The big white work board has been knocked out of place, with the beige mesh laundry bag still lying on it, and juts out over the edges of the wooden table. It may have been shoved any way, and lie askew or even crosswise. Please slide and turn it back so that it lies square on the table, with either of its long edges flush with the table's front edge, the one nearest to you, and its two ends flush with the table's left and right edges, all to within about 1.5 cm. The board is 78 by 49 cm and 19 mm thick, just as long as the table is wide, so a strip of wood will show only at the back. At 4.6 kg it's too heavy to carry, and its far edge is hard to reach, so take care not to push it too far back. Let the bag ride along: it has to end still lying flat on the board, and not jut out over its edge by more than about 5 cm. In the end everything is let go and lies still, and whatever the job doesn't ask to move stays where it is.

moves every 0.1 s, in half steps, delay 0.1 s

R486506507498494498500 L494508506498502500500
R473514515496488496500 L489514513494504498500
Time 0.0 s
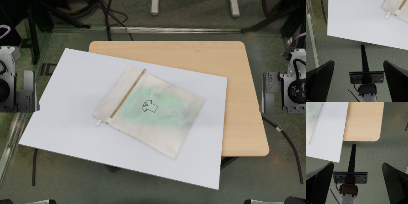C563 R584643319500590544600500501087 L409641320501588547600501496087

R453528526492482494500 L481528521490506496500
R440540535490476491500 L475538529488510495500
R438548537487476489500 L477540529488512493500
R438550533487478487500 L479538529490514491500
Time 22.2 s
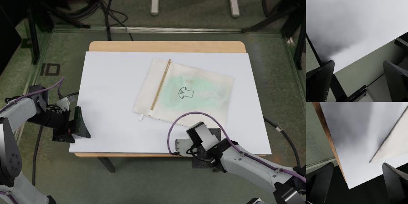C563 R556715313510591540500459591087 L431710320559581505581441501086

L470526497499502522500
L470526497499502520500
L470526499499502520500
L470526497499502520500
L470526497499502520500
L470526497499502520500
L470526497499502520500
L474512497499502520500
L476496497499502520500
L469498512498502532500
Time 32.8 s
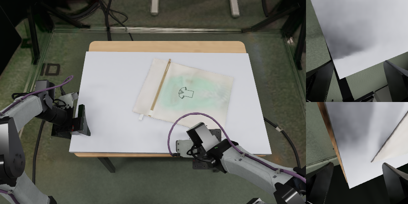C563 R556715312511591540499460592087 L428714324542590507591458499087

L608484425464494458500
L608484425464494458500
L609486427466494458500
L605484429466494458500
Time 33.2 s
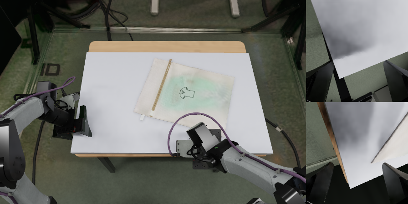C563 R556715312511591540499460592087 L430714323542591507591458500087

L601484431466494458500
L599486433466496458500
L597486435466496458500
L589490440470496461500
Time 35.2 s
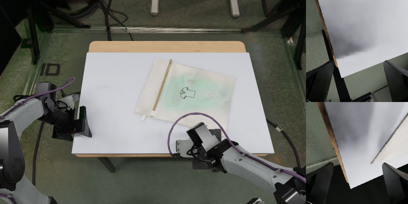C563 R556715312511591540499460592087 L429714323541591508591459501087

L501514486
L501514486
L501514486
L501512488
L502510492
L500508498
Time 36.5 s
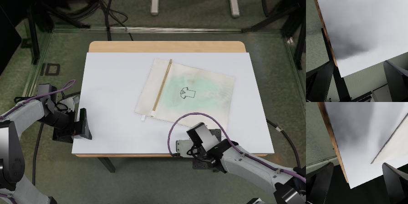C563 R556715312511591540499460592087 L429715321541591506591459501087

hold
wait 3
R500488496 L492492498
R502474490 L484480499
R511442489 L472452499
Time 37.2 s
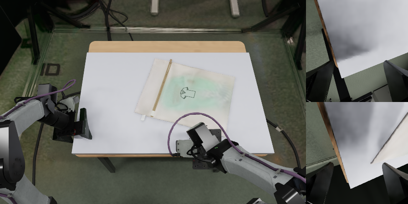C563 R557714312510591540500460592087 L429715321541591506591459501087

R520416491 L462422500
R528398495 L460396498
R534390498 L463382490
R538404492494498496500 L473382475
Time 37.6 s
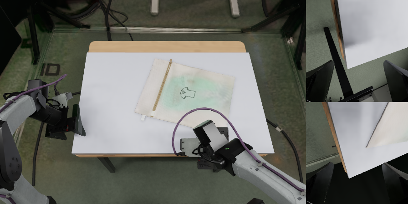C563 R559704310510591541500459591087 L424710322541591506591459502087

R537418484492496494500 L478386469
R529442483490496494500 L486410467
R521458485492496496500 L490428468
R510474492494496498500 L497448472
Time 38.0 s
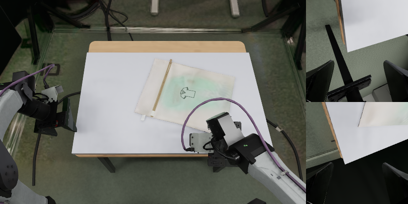C563 R565691310511590541502458591087 L420697322541591507591459501087

R502480500 L497456480
R496482506 L497460488
R494482510 L498460492
R495482512 L496460496
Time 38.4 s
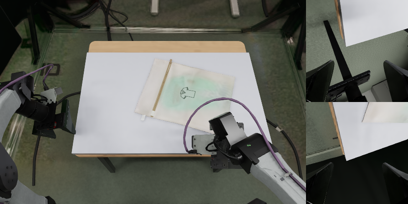C563 R567690307513592538500462592087 L420695319542591504591458502087

R495482512 L496460496
R495486512 L496466496
R496492506 L500482494
R498498502 L502496494
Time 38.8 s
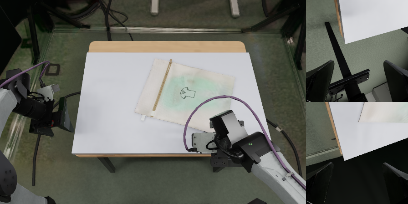C563 R566688309511591539500460592087 L419691320541591507591459501087

L500502496
hold
L500504502
L500504502
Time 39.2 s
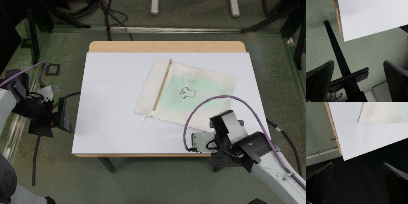C563 R566687309511591539500460592087 L420690318541591506591459501087

L498504502
L498504502
L500504502
L500504502
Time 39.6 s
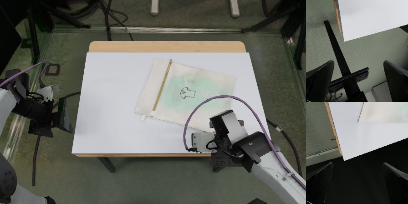C563 R566687309511591540500460592087 L420690318541591506591459501087

L500504502
L498504502
L498504502
L500504502
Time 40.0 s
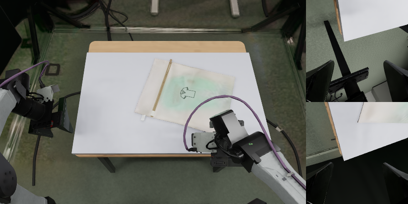C563 R566687309511591540500460592087 L420690318541591506591459501087

L500504502
hold
hold
hold
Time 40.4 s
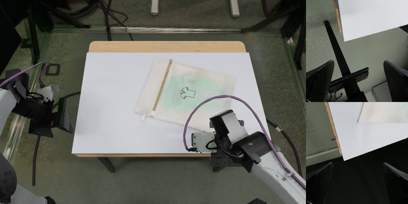C563 R566687309511591540500460592087 L420690318541591506591459501087

done
